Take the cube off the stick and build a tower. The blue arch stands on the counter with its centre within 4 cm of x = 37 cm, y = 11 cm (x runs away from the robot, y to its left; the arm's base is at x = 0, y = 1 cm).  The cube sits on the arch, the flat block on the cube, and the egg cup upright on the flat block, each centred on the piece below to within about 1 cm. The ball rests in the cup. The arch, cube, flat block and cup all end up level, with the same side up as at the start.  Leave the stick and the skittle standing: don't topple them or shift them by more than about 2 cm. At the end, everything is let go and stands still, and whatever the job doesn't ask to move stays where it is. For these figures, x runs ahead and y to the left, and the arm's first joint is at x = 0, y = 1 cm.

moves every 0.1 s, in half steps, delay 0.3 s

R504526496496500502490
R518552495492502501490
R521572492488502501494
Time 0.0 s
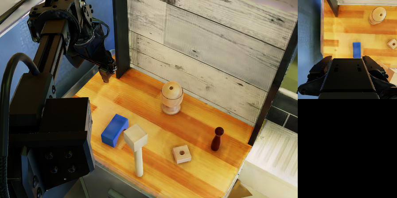C553 R473624361508597523414495550056

R521582492486502503500
R527584492484504503500
R529582490484504503500
R527580490484504501500
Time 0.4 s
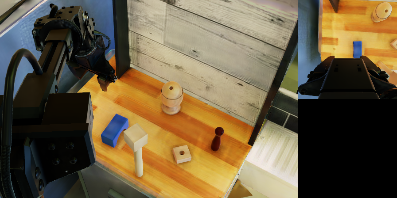C553 R472632360506598521412496547047

R525570490484504501500
R521556492488502501500
R520546495492504501500
R518540497494504500500
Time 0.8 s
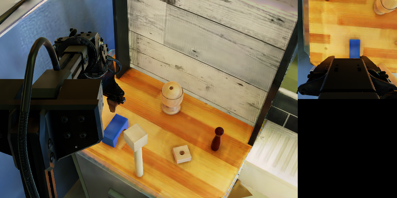C553 R475646358504599512412498547047

R518536495494504500500
R518532495494504500500
R518526497494504500500
R516518499496504498500
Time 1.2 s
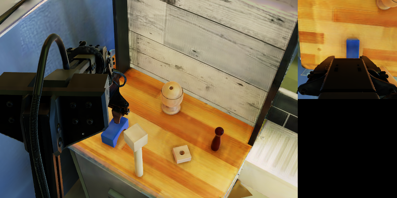C553 R476654358503600508411499546047

R514516499
R514518501
R516520501498504500500
R514520499
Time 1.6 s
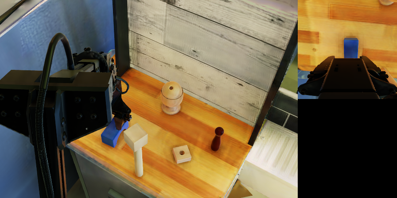C553 R477658357502600505411500546047

R514514499
R512508501
R512504501
R512506501
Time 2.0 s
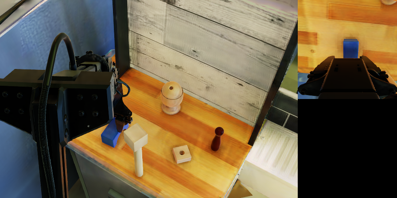C553 R477660357502600505411500546047

R512506501
R512504501
R510504501
R508502501
hold
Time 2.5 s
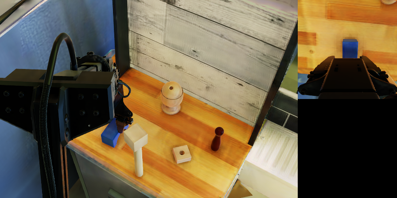C553 R478660357502600505411500546047

hold
hold
hold
R500510506
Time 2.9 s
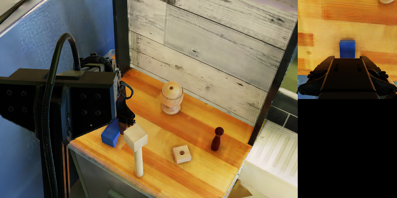C553 R479661356502600504412500547047

R503518510502500498500
R502518506
R500512506
R500512504
R498514504
R500516502
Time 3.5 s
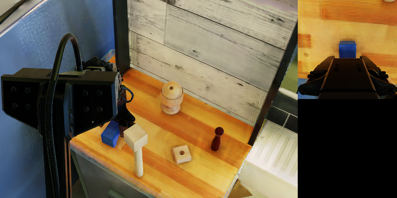C553 R479664356502600503412500547047

R500514502
R498512502
R500506502
hold
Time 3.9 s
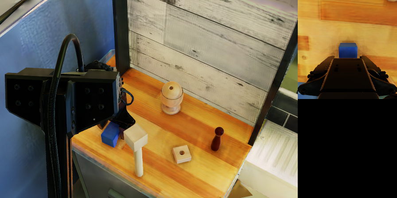C553 R479667357502600504412500547047

hold
hold
R498498504502500500460
R498498502502500500460
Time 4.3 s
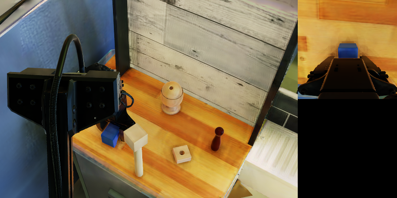C553 R479668357502600503412500547047

R500498502500500500467
R500496502500500500471
R500498500500500500471
R500498498500500500471
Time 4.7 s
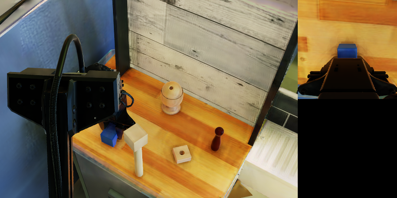C553 R479668357502600504412500548029

hold
R504478500500496500490
R508460499500492500490
R532458498500484500490
R556462498502478502490
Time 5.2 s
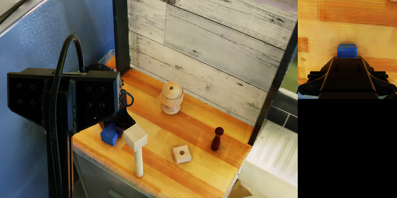C553 R479668357502600504412500548029

R572482495500474502490
R576498496498470502490
R570502499498472502490
R562502501500478500490
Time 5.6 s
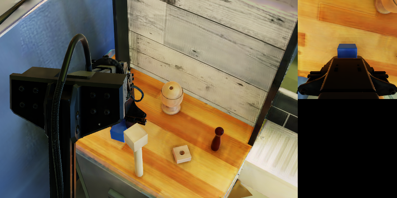C553 R485663356502600504405501532029

R550506498498482502490
R538510497498486502490
R530514494500492500490
R521514492500494500490
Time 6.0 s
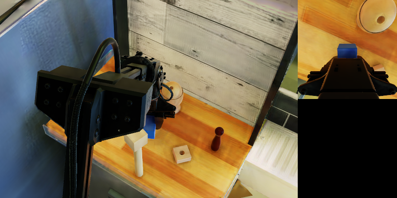C553 R498661357502600505401501512029

R518514495500494502490
R516510497
R510514497
R504514502
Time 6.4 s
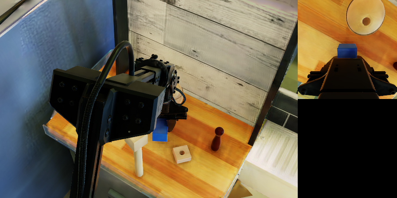C553 R503663356501600504400501505029

R500518502
R500514502
R500508500
hold
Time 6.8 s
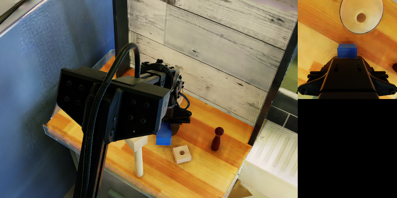C553 R504666356500600504400500505029

hold
hold
R500502502500498500517
R500500502502498500517
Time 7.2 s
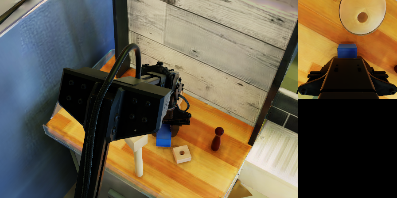C553 R504667356500600504400500505029

R500502500500498500515
hold
hold
hold
